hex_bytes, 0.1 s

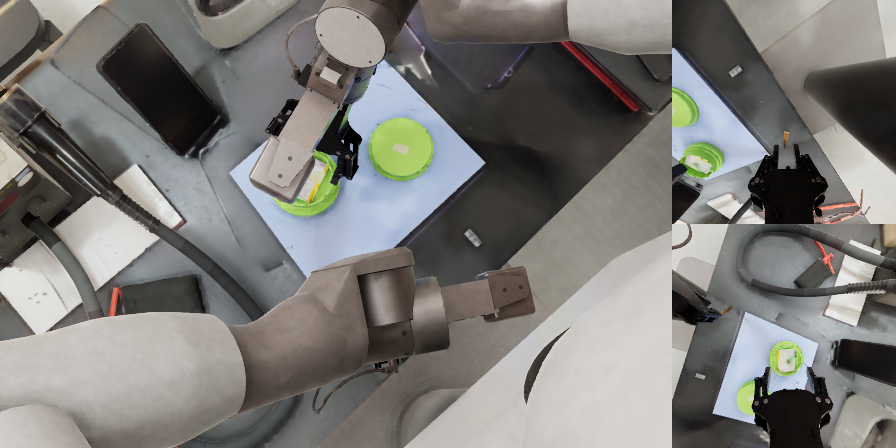R -30 966 257, -21 94 -27, -86 -5 50, 66. L 45 997 72, 1 100 1, 21 1 -98, 27. Camera 1041, 0 98 19, 100 0 0

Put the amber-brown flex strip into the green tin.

6E274574D7737937FB0127DD8048307EF7EB800A0B
